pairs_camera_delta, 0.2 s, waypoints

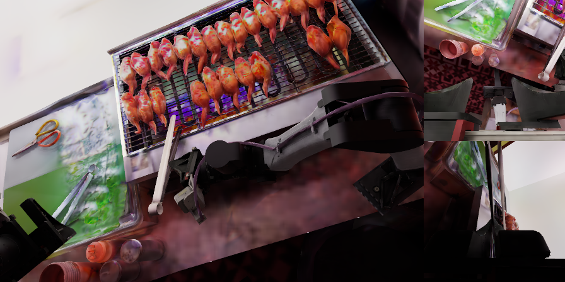R -100 65 703, -92 19 35, -37 -71 -60, 4. L -318 206 539, -2 -3 100, 78 -63 0, 87. Camera 890, -27 -34 -90

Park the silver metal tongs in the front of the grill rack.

R: position x=-1 y=+2 z=-6 rotation rx=+2.1 ry=-0.7 rz=-0.3 grip=-4 | L: position x=+0 y=+0 z=+0
